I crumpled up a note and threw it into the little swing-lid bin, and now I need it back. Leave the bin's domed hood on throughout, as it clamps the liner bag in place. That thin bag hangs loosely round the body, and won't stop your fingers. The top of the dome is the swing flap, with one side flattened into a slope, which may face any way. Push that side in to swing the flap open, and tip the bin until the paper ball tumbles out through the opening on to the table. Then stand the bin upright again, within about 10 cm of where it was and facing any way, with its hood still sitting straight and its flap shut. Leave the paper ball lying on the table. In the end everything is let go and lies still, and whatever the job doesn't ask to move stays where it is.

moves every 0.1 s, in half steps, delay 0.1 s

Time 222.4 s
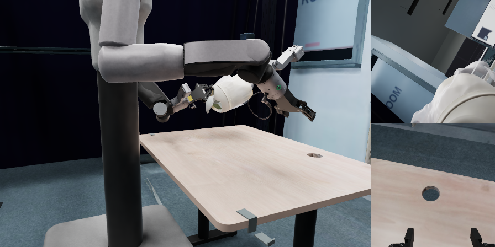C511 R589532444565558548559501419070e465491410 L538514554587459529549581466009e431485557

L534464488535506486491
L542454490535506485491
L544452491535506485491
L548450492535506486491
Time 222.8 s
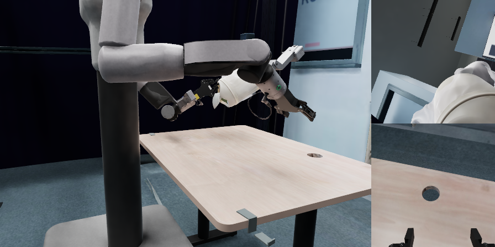C511 R589532444565558548559501419070e465491410 L546506549583445508556582487009e438486554

L552448493535506486492
L534464497521504491491
L513484506503498495491
hold
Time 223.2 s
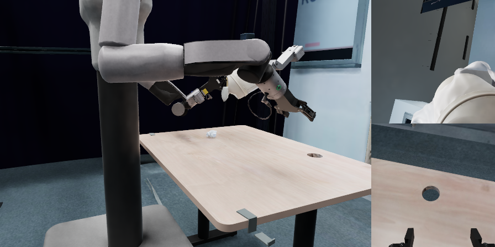C511 R589532444565558548559501419070e465491410 L552499549580440497560580498009e443485554

hold
hold
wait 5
L498508499502502517491
L499514498501504533491
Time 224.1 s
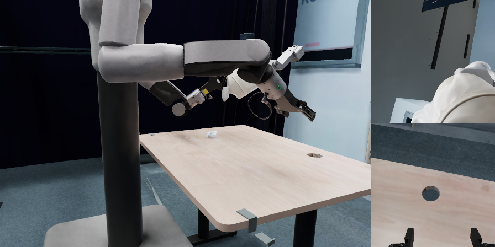C511 R589532444565558548559501419070e465491410 L553500548582443498557582498009e440485556

L485510500502506538491
L481502493502506538491
L477496492502506538491
L476492489500506537491
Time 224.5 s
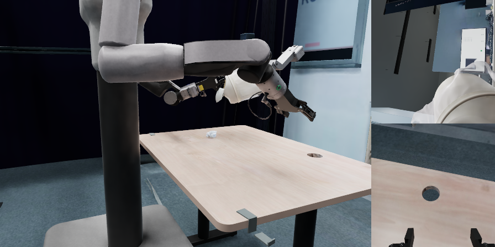C511 R589532444565558548559501419070e465491410 L551503548595469494531595497009e425479566

L473490491502506538491e433452548
L473488491502506538491e440448546
L471484492503504536491
L472486488504504538491
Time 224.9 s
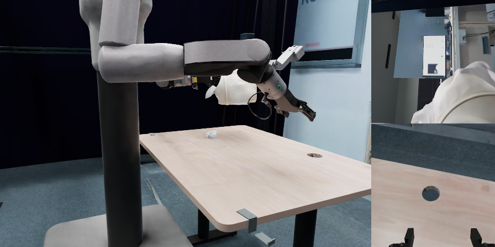C511 R589532444565558548559501419070e465491410 L546502546600497491502600498009e414469576

L471486486504506538491
L471486484505506536491
L471488484505504536491
L471490484505504536491
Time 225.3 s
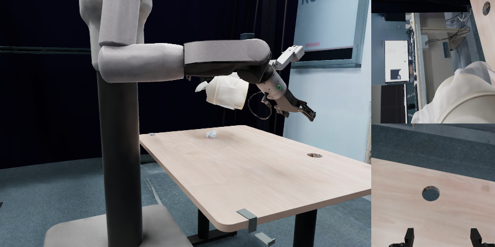C511 R589532444565558548559501419070e465491410 L540502543596527489473596501009e409458584

L473490485507504537491
L475494485507504537491
L476496481505504535491
L477500484507504535491
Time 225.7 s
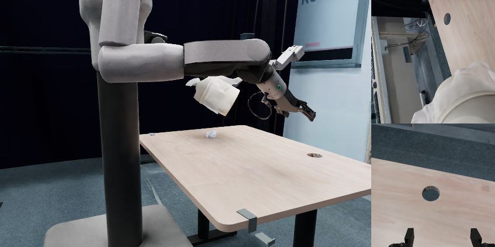C511 R589532444565558548559501419070e465491410 L534503540584553488447585505009e411452588

L478506482507504537491
L480510480507502537491
L481514476505502535491
L481518476505504535491
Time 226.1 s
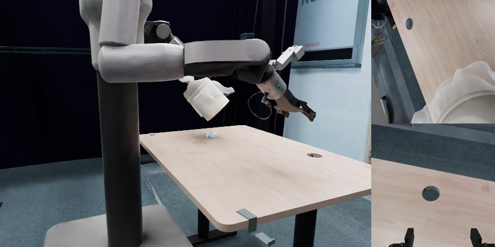C511 R589532444565558548559501419070e465491410 L529507538567573490428568509009e416453589

L483526477507504537491
L487530480507502537491e570532487
L489534478505502535491
L487540480507502537491
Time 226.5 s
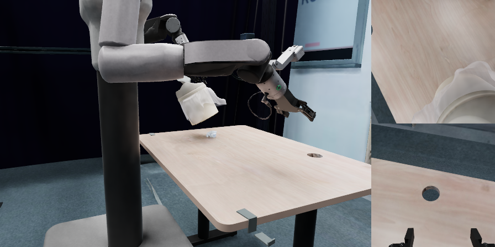C511 R589532444565558548559501419070e465491410 L525513533545589492412545514009e429459587

L488546482509504537491
L490548483509504537492e604460507
L492554490509502537491
L498548501512502532491
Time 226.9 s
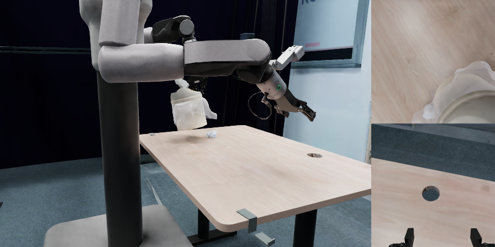C511 R589532444565558548559501419070e465491410 L521523529518598495403519517009e446458585

L499534502508502523491e570462494
L501528502506502516492
L501528504505502512492
L496528501503502511492
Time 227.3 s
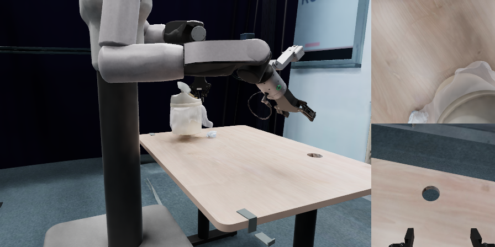C511 R589532444565558548559501419070e465491410 L521531528502600500402502519009e460452584

L494522500503500511492e533478494
L496518501504500509492e534472497
L502514507505500505492
L499514504502500507492
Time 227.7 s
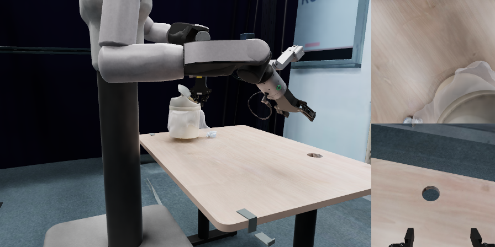C511 R589532444565558548559501419070e465491410 L520535528497600501402497519009e464450582

L498516501502500507492
L496516501502500507491e528474495
L496510501e523474498
L501500511
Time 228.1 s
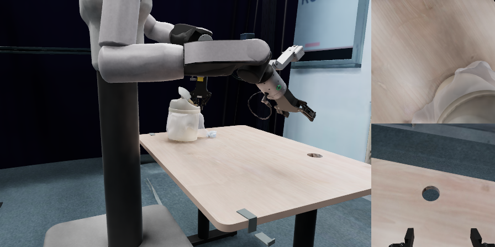C511 R589532444565558548559501419070e465491410 L520538527493600501402493519009e468448581

L498500506
L497500503
hold
hold
hold
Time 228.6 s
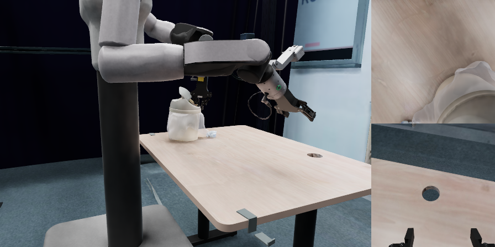C511 R589532444565558548559501419070e465491410 L520538528493600502402492519009e469447581

L500500500500500500521
L502500501500500500521
L502480501500500500523
L504460499501500498509e514452510
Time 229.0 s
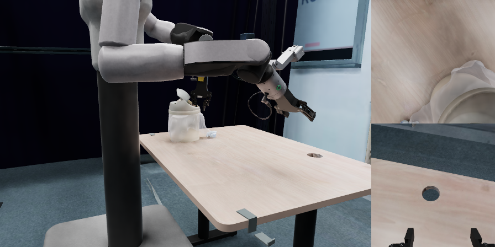C511 R589532444565558548559501419070e465491410 L520538528492600502402492519028e469446581

L506430500499500496514e511432520
L508408508502502492511
L496414507500502494522
L484432504498500493517
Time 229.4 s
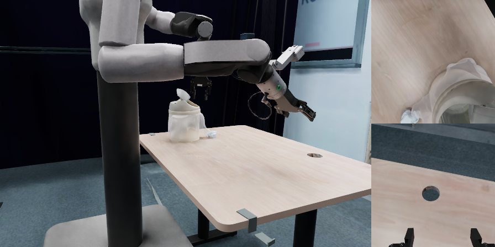C511 R589532444565558548559501419070e465491410 L520522528495600502402494520049e469435585

L467460508498500491521e469454529
L459480508498500491512e466456528
L466492512502500494507
L473500509
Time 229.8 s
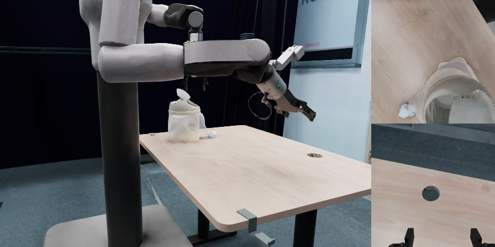C511 R589532444565558548559501419070e465491410 L513516529500600501402500519069e464428589

L476506506
L474510505e492476506
L481508503e499472504
L487506509
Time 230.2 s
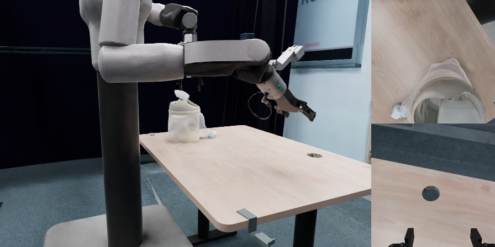C511 R589532444565558548559501419070e465491410 L509518530500600501402500519069e461426591

L489508503
L487510503
L487512503
L487512503e499488502
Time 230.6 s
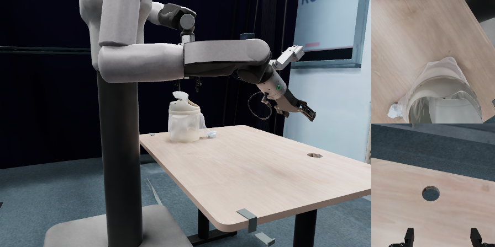C511 R589532444565558548559501419070e465491410 L507519531501600501402500519069e461424591

L491508502e502486501
L498500501
hold
hold
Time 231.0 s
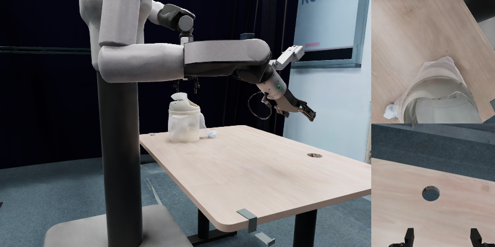C511 R589532444565558548559501419070e465491410 L506520531500600501402500519069e461423592

hold
L499504498
L498508499
L496510501
L496512501
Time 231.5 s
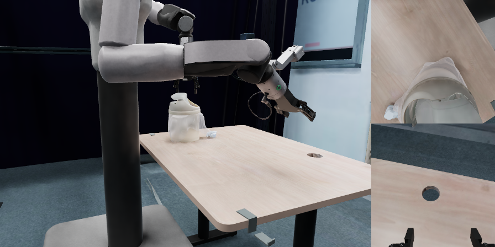C511 R589532444565558548559501419070e465491410 L506521531500600501402500519069e461424592

L498512501
L498512501
L498512501
L500500500
